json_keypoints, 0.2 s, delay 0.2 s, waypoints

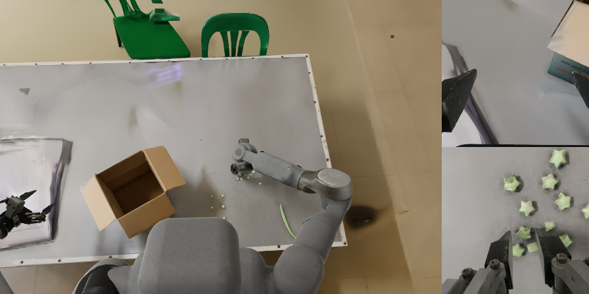R 482 -143 19, 9 1 -100, 1 -100 0, 24. L 305 582 274, 71 -38 -59, -49 -87 -3, 88. Camera -1 -36 1453, 39 -1 -92, 0 -100 1
{"right": {"points": [471.4, -143.2, 138.3, 481.8, -120.5, 18.9, 482.0, -164.8, 18.6]}, "left": {"points": [219.1, 627.2, 344.5, 278.3, 534.5, 272.3, 331.3, 628.8, 275.7]}}

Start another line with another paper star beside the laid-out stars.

{"right": {"points": [470.0, -143.5, 132.5, 480.3, -124.4, 13.1, 480.6, -160.9, 12.9]}}
